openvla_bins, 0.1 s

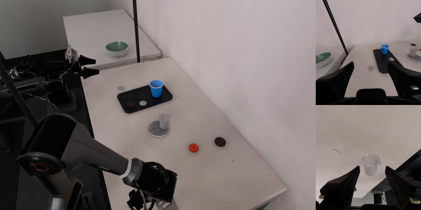R -40 282 649, -24 46 85, -81 39 -44, 68. L -312 -186 978, 89 -7 45, 39 64 -67, 94. Camera 702, 0 -73 -69

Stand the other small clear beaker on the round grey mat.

128 129 129 128 128 128 186 128 128 128 128 128 128 255
